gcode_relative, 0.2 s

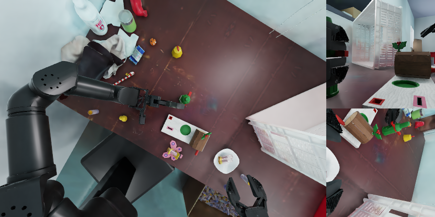R 453 -239 176, 41 70 -58, 85 -53 -5, 68. L 459 145 81, 64 -77 2, 1 -2 -100, 12. Camera 406 224 778, -4 -4 -100, 77 -63 0

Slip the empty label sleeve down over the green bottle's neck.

T1 G91 G1 X-35.7 Y-40.0 Z-14.6 A-1.9 B1.4 C-8.8 S51.3
T2 G91 G1 X0.0 Y0.0 Z0.0 A0.0 B0.0 C0.0 S0.3
